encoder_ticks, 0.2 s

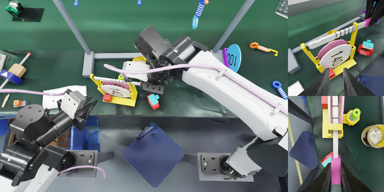R joints 46 106 96 -63 -11 -35, 267 9 180, 7 34 -94, 99 -13 3, 12. L joints -18 22 21 -26 19 10, 202 191 188, 71 -56 -43, -62 -78 -1, 20. Camera 55 3 715, 30 2 -95, 2 -100 -2
2567,3254,3145,1328,1927,1644,12,1848,2300,2291,1750,2262,2158,20

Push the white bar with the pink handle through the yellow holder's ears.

2573,3278,3158,1341,1932,1655,0,1848,2300,2291,1750,2262,2158,20
